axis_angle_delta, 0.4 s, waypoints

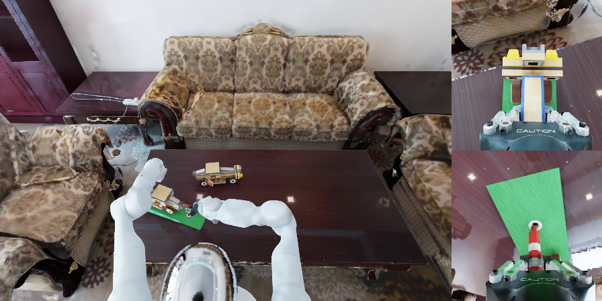R 606 214 86, 40 59 -71, -83 55 -1, 20. L 688 457 125, 13 38 -92, 95 -32 0, 31. Camera -81 -59 1262, 70 4 -71, 3 -100 -3

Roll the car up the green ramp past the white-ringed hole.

right position: -0.1 0.0 -0.7; rotation: 0.27 0.96 0.03 0.2; gripper: 0.0
left position: 0.0 0.0 0.0; rotation: 0.01 -0.04 -1.00 0.1; gripper: 2.6
